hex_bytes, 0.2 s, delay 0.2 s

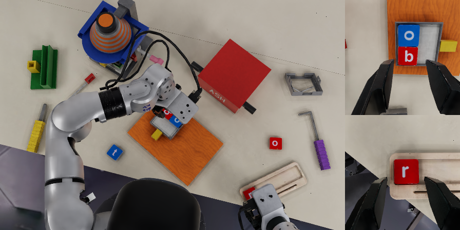R 198 888 1, -24 82 51, 91 0 42, 45. L -11 838 218, 15 98 -13, -64 0 -76, 38. Camera 911, 0 97 23, 100 0 0

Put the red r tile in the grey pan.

8007FA7FC8008008008D880080080080080080085F
